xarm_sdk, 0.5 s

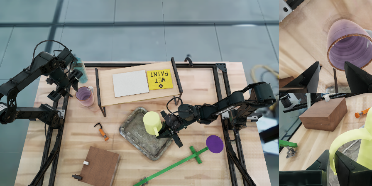R -84 -72 112, -42 84 -35, 89 30 -34, 6. L 119 345 150, -18 -19 -96, 82 -57 -4, 31. Camera -312 4 1072, 43 1 -91, 1 -100 -1
right.set_servo_cartesian([-83.8, -72.1, 112.3, -136.6, -60.8, 69.1])
right.set_gripper_position(64)
left.set_servo_cartesian([119.3, 345.4, 150.1, -177.8, 15.1, 55.9])
left.set_gripper_position(330)

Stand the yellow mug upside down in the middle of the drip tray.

right.set_servo_cartesian([-106.0, -61.1, 85.4, -155.1, -71.1, 96.9])
right.set_gripper_position(0)
left.set_servo_cartesian([119.1, 345.5, 149.9, -177.8, 15.1, 56.0])
left.set_gripper_position(345)
